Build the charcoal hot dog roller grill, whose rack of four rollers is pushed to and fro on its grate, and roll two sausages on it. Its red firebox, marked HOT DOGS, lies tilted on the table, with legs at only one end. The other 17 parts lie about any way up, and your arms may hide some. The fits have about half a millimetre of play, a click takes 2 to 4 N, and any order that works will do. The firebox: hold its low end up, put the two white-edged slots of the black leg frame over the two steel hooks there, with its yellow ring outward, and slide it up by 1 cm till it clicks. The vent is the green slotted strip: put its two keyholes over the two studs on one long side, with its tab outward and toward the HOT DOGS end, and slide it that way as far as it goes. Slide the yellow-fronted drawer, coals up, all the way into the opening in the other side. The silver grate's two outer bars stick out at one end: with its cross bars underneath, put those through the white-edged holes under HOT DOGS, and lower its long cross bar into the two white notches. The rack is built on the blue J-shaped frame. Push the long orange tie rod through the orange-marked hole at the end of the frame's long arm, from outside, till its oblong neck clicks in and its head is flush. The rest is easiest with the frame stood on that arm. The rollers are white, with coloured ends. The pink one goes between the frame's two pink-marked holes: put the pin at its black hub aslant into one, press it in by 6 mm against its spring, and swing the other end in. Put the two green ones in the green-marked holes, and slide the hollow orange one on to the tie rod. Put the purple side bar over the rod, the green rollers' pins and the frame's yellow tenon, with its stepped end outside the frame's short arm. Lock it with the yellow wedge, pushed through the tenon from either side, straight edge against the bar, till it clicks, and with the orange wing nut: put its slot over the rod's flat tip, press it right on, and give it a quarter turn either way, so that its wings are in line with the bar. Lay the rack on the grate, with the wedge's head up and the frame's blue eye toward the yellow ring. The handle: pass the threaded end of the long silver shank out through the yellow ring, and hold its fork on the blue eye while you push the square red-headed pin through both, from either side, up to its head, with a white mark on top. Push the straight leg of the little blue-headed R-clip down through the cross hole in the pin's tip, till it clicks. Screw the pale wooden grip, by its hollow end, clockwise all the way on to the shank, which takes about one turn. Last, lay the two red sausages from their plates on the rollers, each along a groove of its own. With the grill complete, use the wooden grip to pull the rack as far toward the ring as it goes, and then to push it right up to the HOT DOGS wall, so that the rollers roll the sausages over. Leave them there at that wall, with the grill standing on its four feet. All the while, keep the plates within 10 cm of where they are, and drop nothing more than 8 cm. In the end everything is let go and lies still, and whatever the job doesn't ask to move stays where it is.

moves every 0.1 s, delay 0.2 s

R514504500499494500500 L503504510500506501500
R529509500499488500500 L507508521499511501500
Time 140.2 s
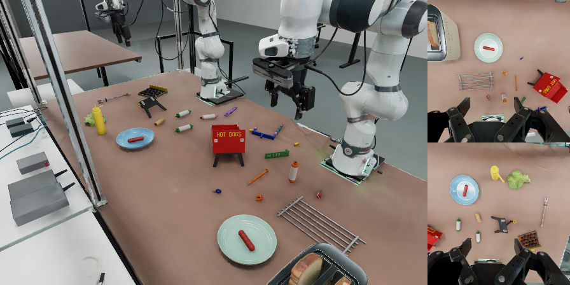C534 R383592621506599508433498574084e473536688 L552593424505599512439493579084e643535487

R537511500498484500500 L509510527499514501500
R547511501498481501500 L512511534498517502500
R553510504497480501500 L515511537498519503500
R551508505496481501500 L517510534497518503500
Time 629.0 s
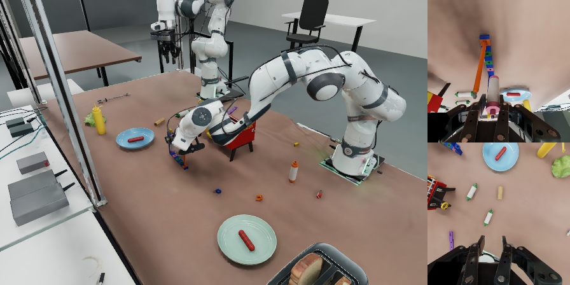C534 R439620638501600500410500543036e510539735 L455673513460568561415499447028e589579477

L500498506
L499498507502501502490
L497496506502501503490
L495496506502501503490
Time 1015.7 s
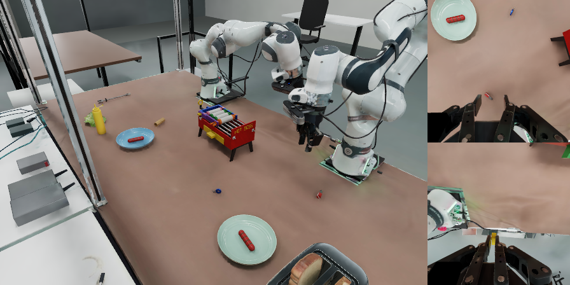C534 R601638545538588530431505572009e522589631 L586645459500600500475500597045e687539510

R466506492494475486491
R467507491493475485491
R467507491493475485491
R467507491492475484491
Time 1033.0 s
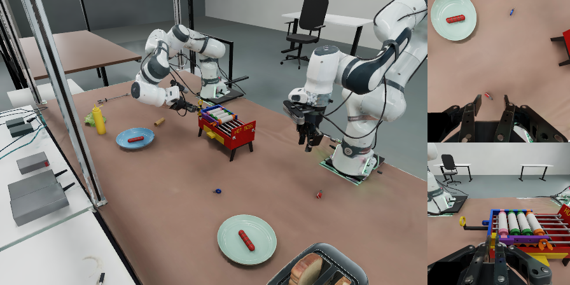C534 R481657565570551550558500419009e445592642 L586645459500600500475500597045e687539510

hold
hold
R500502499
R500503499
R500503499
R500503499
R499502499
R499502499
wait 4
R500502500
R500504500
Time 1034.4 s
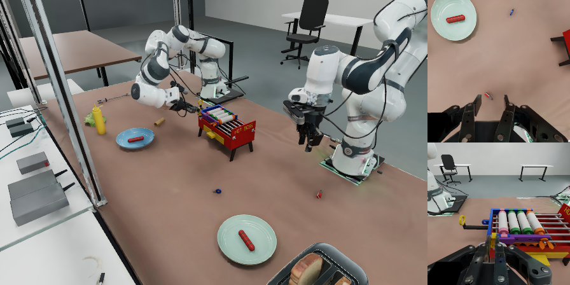C534 R481658564570551550558500419009e444592641 L586645459500600500475500597045e687539510

R500503500
R499503500
hold
hold
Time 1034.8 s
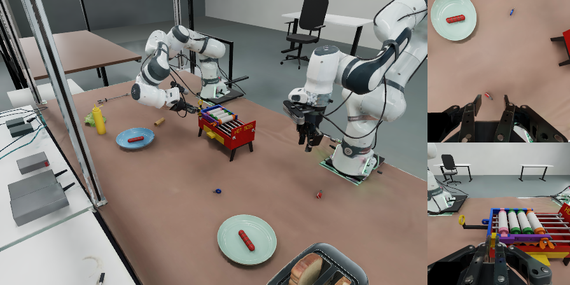C534 R481659564570551550558500419009e444593641 L586645459500600500475500597045e687539510

hold
hold
R499502500
R499502500
R499502500
R499502500
R499502500
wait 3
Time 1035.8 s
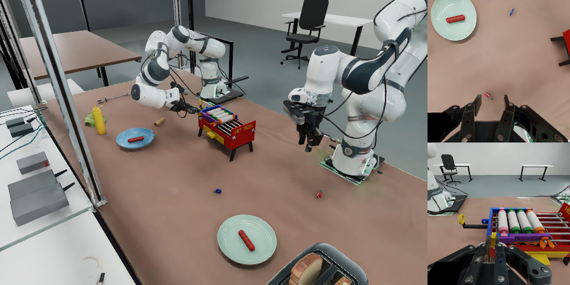C534 R481659564570551550558500419009e444593641 L586645459500600500475500597045e687539510

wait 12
R500501500
R500502500
R500503500
R500504500
R501505499
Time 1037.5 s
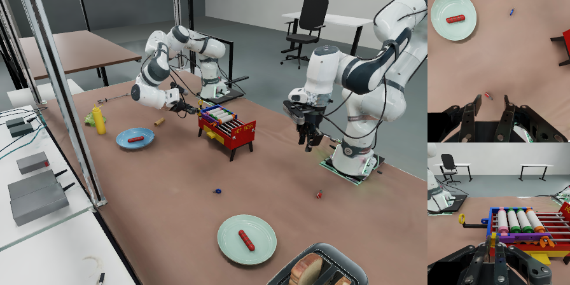C534 R481660564570551550558500419009e444593641 L586645459500600500475500597045e687539510

R501505499
R501504499
R501504499
R501504499
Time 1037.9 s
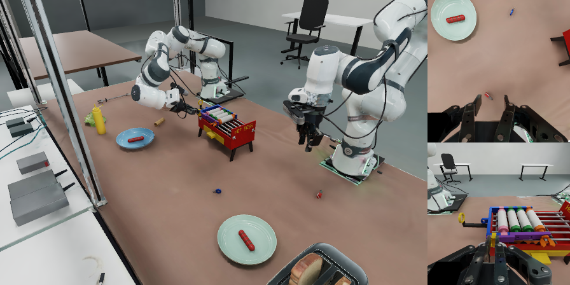C534 R481660564570551550558500419009e444593641 L586645459500600500475500597045e687539510

R501504499
R501504499
R501504499
R501503500
R501503500
R501503500
R501503500
R501503500
R501503500
R501503500
R501503500
R501501499
R500500499
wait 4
R500501499
R500503500
R500504500
R500505500
R501505500
R501506500
R501505500
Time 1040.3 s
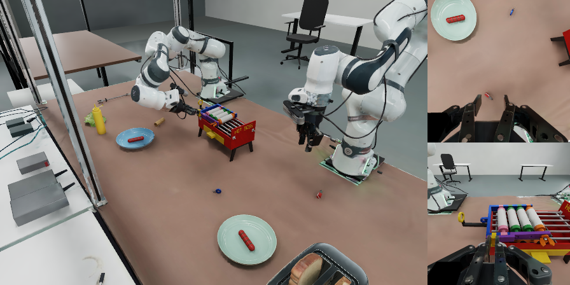C534 R481661564570551550558500419009e444594641 L586645459500600500475500597045e687539510

R501505501
R501505501
R501505501
R501505501
R501505501
R501505501
R501505501
R501505501
R501505501
R501505501
R501505501
R501503501
R501501501
R501499501
R501497501
R501495501
R501493501
R501493501
R501492501
R501492501
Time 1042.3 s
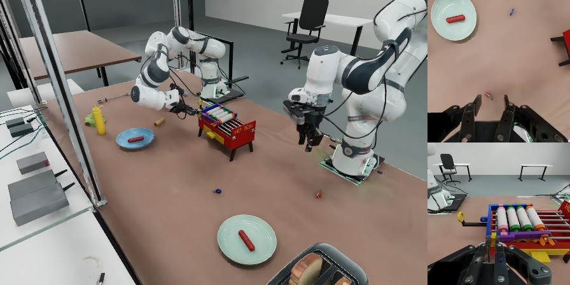C534 R481661564570551550558500418009e444594641 L586645458500600500475500597045e687539510

R501492502
R501492502
R501492502
R501492502
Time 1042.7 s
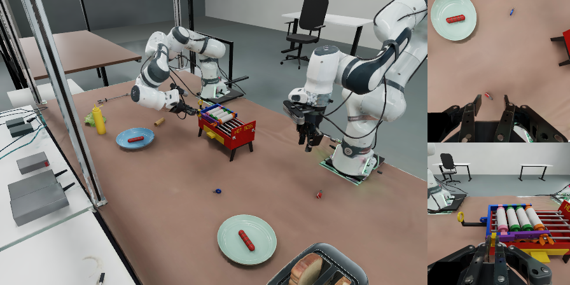C534 R481661564570551550558499418009e445594641 L586645458500600500475500597045e687539510

R501492502
R501492502
R501492502
R501493502
R500494502
R500495502
R500495502
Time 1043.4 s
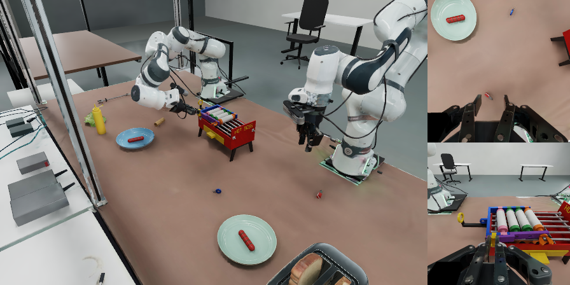C534 R481660564570551550558499419009e445594641 L586645458500600500475500597045e687539510

R500495502
R500495502
R500496502
R500496503
R500497503
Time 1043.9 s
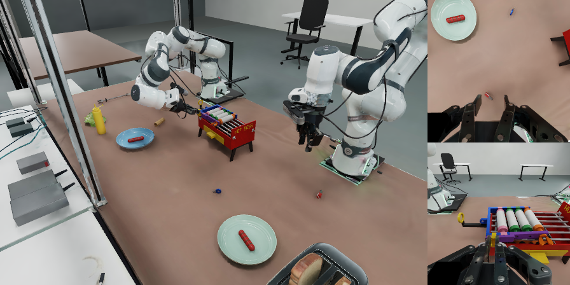C534 R481660563570551550558499419009e445594641 L586645458500600500475500597045e687539510

R500498503
R501498503
R501498503
R501498503
R501498503
R501498503
R501498503
R501498503
R501499502
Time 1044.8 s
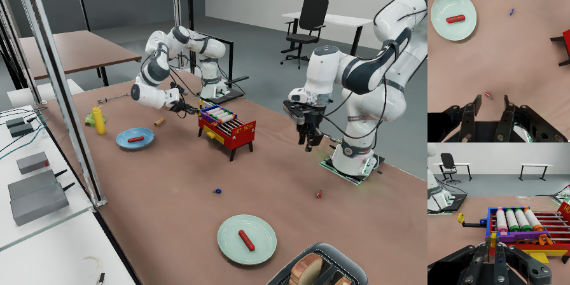C534 R481660564570551550558500419009e445593641 L586645458500600500475500597045e687539510

R501499502
R501499502
R501499502
R501499502500501499491
R501500502500503499491
R502500502500504500491
R502500501500506499491
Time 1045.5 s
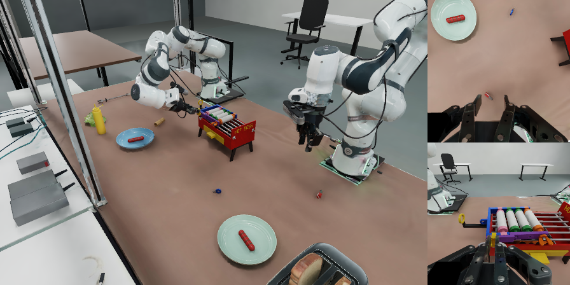C534 R481659564570551550558500419009e445593641 L586645458500600500475500597045e687539510

R503499499499507499491
R505499499499508498491
R506498498499507498491
R506498497499507498491
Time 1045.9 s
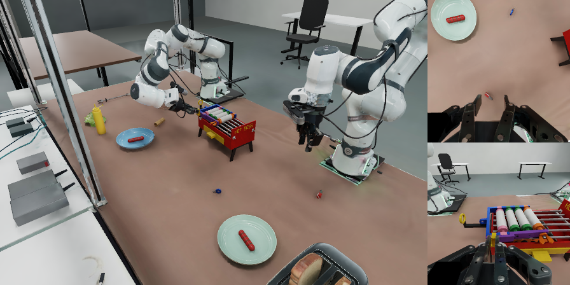C534 R480660565570552548556501417009e443591643 L586645458500600500475500597045e687539510

R506498496499506498491
R506498496499505498491
R506498495499504498491
R506498495499504498491
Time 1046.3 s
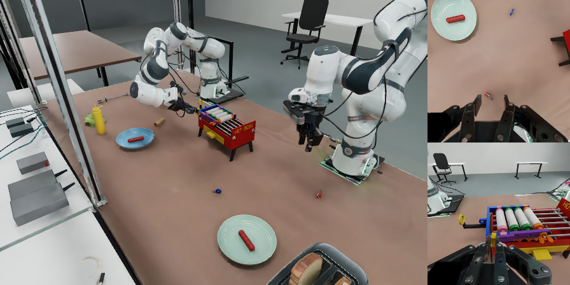C534 R480660566572552546553501415009e441589645 L586645458500600500475500597045e687539510

R507498494499504497491
R506498494499504497491
R506498494499504497491
R506498494499504497491
R506498494499504497491
R506498494499504497491
R506498494499504497491
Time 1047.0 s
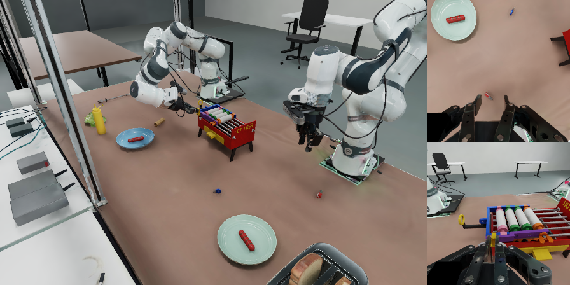C534 R480660566572553546553502415009e441588646 L586645458500600500475500597045e687539510

R505498496500503498491
R503498498
R502498499
R501498499
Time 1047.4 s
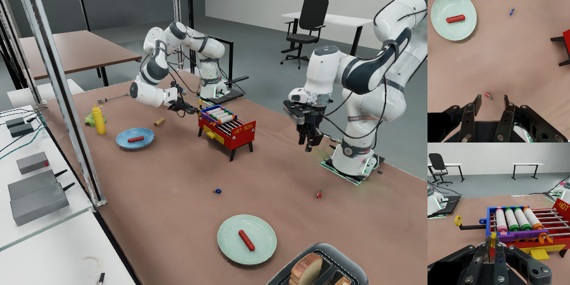C534 R481660565574551544551500414009e441588646 L586645458500600500475500597045e687539510

R501498499
R501498499
hold
hold
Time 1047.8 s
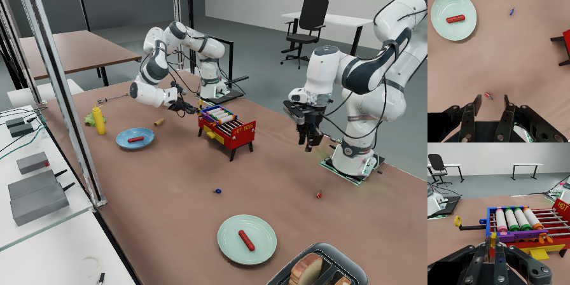C534 R481660565574551543550501414009e441588646 L586645458500600500475500597045e687539510

hold
hold
hold
hold
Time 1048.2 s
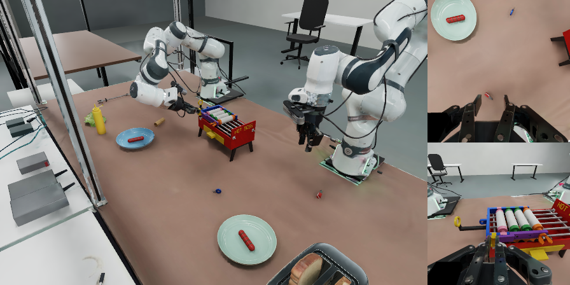C534 R481660564574551543550500413009e441588646 L586645458500600500475500597045e687539510

R500501500500500500515
R500501500500500500515
R500501500500500500515
R500502500500500500506
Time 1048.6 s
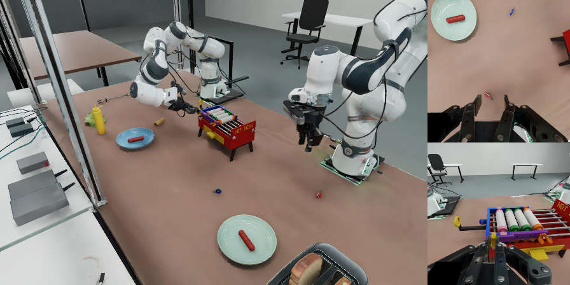C534 R481659564574551543550500413014e441588646 L586645458500600500475500597045e687539510

R499503500
R499504500
R499504500
R499504500
R499504500
R499504500
R499504500
R499504500
R499504500
R499503500
R499503500
R499503500
R500502500
R500502500
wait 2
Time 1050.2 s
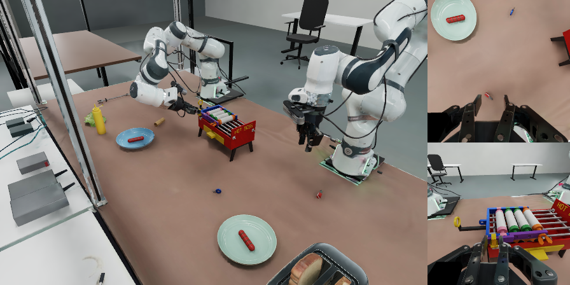C534 R482660564574551543550500413024e441588646 L586645458500600500475500597045e687538510

R490495494 L504509494503495495500
R481489489 L507517487506489490500
R478483482501501501500 L510526481509484486491
R478479477501502501500 L510531476511481483491
R492477470503506503500 L509536475512480482492
R506476466505509504500 L508537477513480482500
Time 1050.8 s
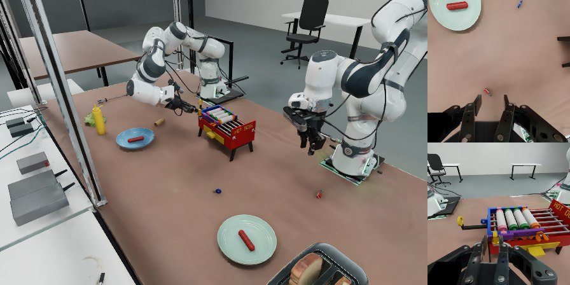C534 R477656563575552542549500413024e441589645 L589649456507600505465498594040e681536507

R519475464507514505500 L507537481514481484500
R527473464507517505500 L506535485514481485500
R524477470506515504500 L504527490511485489500
R522474472506517505500 L506528491511484489500
